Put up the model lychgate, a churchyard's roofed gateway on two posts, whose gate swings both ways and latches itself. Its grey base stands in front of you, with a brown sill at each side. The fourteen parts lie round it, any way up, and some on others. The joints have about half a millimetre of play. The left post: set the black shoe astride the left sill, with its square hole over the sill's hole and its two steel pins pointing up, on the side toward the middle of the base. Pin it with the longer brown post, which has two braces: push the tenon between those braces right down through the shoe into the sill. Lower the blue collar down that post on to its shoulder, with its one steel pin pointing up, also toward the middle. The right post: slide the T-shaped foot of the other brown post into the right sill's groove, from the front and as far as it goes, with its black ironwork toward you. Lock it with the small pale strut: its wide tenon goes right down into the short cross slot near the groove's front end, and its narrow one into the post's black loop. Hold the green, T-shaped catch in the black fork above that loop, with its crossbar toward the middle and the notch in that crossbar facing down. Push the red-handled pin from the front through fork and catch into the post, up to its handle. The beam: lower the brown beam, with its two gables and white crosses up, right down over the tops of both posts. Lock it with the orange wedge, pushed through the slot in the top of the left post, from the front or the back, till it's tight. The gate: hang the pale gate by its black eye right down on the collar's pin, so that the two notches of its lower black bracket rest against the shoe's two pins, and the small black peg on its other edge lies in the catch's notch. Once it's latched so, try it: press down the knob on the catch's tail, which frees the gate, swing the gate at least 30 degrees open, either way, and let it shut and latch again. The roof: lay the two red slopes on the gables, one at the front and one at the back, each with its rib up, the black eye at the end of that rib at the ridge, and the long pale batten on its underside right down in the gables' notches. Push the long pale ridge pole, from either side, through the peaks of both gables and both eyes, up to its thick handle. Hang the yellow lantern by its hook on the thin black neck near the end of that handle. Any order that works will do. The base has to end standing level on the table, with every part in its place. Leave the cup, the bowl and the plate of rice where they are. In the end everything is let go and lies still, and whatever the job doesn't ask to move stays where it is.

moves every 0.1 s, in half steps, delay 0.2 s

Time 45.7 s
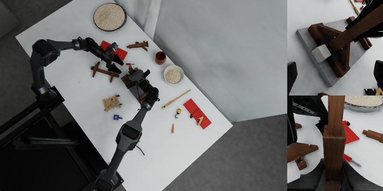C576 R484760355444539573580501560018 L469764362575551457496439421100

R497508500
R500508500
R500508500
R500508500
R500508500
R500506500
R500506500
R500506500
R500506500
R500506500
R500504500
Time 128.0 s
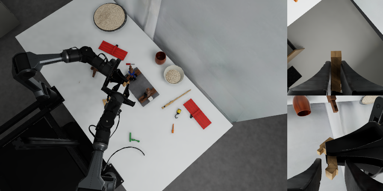C576 R480710319528539588415467542030 L482715321583520448551437558011

R495498488
R491492474
R488486461
R486484454
R484486453
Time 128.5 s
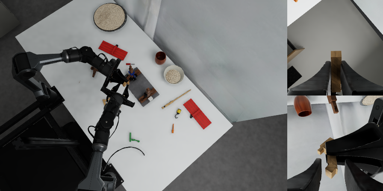C576 R479709318528539588415468542030 L482715321583520448551437558011

R500500456503508515500
R516516459507516529500
R527528465510520542500
R531532472511522546500
R532532477513520544500
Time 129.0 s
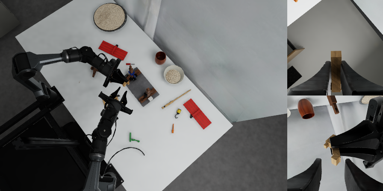C576 R478709310529540587421460545030 L482715321583520448551437558011

R531532482513520547500
R530532483514520546500
R530532483514520546500
R528536485513522547510 L494478482509506508490
R527538486511520546510 L489456463520512514490
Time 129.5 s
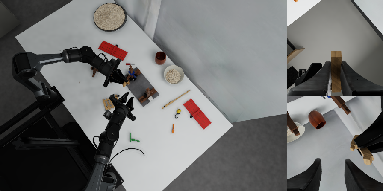C576 R486715305531543585445435553030 L482715321583520448551437558011

R518530491507514532505 L490456465518512513490
R516532490509514533507 L484466463527514512490
R519536487509516539507 L479484459534516513490
R524542484511520546510 L476500457543518515490
R525544482512522549507 L473508457545518514490
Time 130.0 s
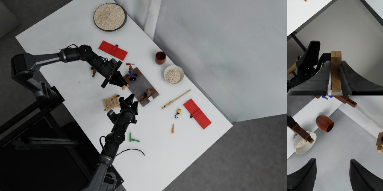C576 R492720303531545584470421554044 L481710315577532445561436547011

R524544484512522549510 L473518467547518516490
R523542482512520549507 L475524474548516514490
R521542481512520549510 L477530484547516513490
R519542480510520547507 L481536489548514511490
R517542480510520547509 L485540496548514511490
